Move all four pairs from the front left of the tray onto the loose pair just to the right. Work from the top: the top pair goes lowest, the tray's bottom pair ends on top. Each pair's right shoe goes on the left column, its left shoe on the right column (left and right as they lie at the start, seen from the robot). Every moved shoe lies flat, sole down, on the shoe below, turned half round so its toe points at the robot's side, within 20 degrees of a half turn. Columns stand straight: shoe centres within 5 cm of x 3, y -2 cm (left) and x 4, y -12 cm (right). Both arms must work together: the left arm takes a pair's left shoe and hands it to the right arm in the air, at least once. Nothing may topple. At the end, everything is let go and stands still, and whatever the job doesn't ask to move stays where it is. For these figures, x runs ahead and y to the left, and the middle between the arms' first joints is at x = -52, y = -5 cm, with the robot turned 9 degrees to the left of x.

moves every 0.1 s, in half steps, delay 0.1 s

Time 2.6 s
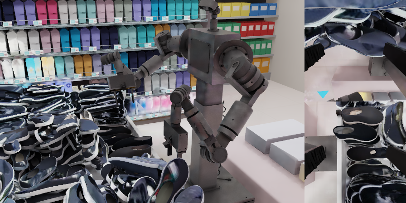C521 R459678695517587454405502467096e468669781 L525696560499600501465499594096e572684555

R502504490e505498493
R501500498
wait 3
L492506510e497502508
L469520538497498501500e489508524
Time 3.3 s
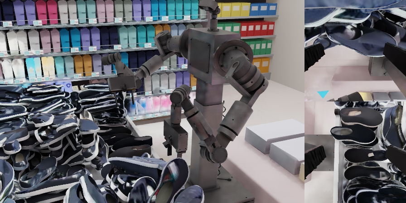C521 R459679692516588455406499466096e470668779 L524696560499600501465499594096e571685556

L443538573492496504500e478514547
L427550607489498507500e473520569
L417554638487500512500e469520584
L415552663487502519500e470520598
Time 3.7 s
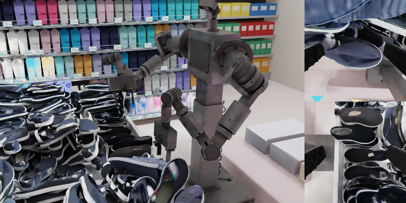C521 R459679692516588455406499466096e470668779 L510705579494600494462503593096e567687567

L419544681488506526500e473518607
L427530688490510528500e480514608
L443514684492512529500e482506600
L459500664496512528500e490504586
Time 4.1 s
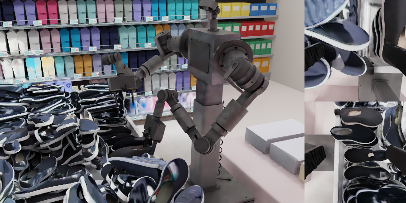C521 R459679692516588455406499466096e470668779 L491713624470594486467503594096e561691591

L474494629500510523500e497502567
L488494579501506515500e498500540
L498498529e499500515
L500500504
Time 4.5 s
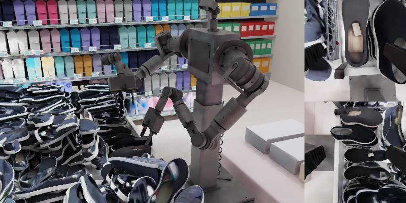C521 R459679692516588455406499466096e470668779 L487712642458590488471500596096e560691601

hold
hold
hold
L500512500500500500492
L500522500498500499492
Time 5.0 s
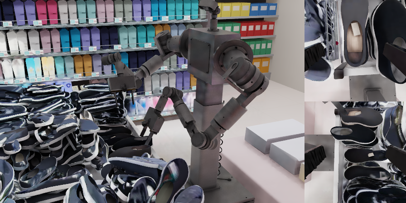C521 R459679692516588455406499466096e470668779 L487713642458590488471500596094e561691601

L503526499
L503526499
L501524498
L500524500
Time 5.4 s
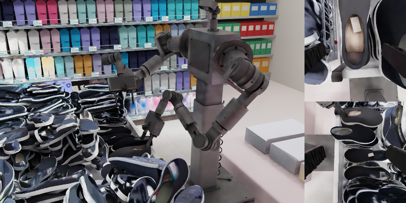C521 R459679692516588455406499466096e470668779 L487718642458590487471500596090e563693600

L500526500
L501526498
L499526497
L499526497
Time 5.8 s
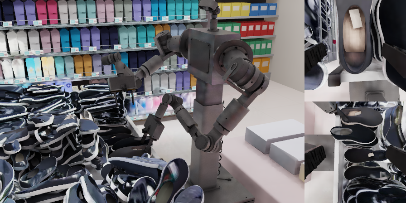C521 R459679692516588455406499466096e470668779 L487723642458590487471500596090e565694599

L499524497
L496524499
L496524499
L499524497
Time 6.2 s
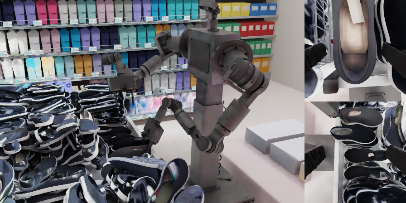C521 R459679692516588455406499466096e470668779 L486730642458590487471500596090e567695598

L501516498500500500460
L500506500501500498460
L500502500501500498460
L500500500500500500460
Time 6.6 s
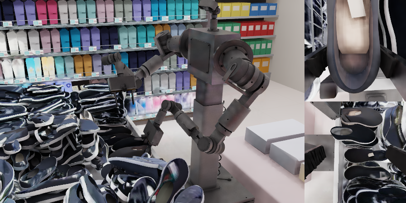C521 R459679692516588455406499466096e470668779 L486732642459590487471500596058e568695597

L500500500500500500460
L500500500500500500460
L509496503500500500460
L519490507
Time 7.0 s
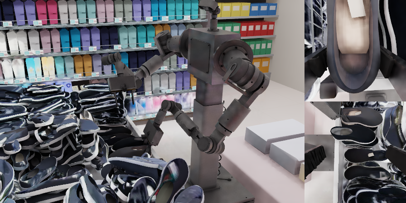C521 R459679692516588455406499466096e470668779 L487732642459590487471500596056e568695598

L523488508
L523488508
L522488510
L520488509
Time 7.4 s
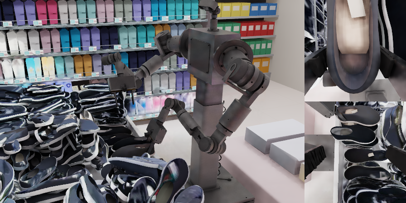C521 R459679692516588455406499466096e470668779 L492729644459590487471500596056e570696599

L517484506
L515480506
L509476505
L503474503
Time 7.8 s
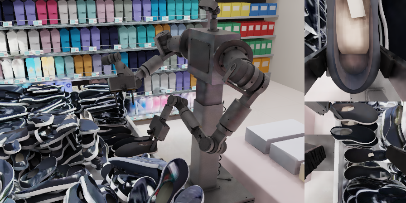C521 R459679692516588455406499466096e470668779 L495725645459590487471500596056e570696600

L499474502e498500516
L499474502e498500518
L501474503
L499472502
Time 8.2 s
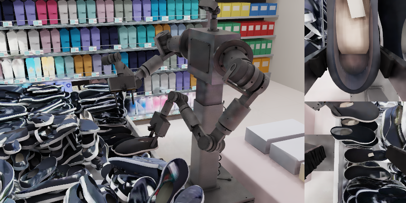C521 R459679692516588455406499466096e470668779 L496719645459590487471500596056e569696604

L498474506
L497474509
L498486506
L499496502
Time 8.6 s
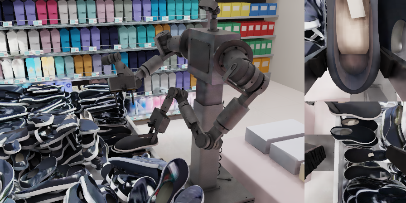C521 R459679692516588455406499466096e470668779 L495714646459590487471500596056e566694606

hold
hold
L494484528500498500490e478488520
L488444585503494499490e433454561
L485412616502492501490e408426588
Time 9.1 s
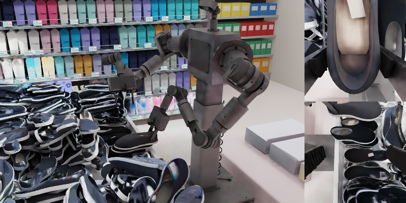C521 R459679692516588455406499466096e470668779 L495711652460591487469500595056e562692609

L489422588499494504490e430434570
L495464537e470470529
L498492506
hold
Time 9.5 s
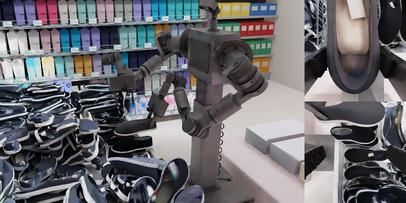C521 R459679692516588455406499466096e470668779 L493699666460590485466500594056e550682621

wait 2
L488500504500510500490
L478500509499518502490
L476500506499526502490
L478500507500534500490
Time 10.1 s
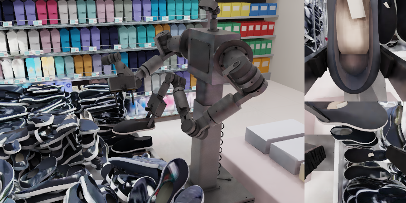C521 R459679692516588455406499466096e470668779 L490699667458590490476500597056e549681618

L476498506499534502490
L476498506499534502490
L476500506500534500490
L476500506499534502490
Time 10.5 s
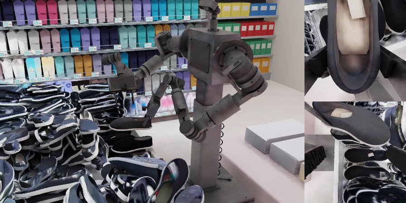C521 R459679692516588455406499466096e470668779 L485699670456590504507500600056e545679609

L476500506499534502490
L476500506500534500490
L475498506499534502490
L475498506499534502490
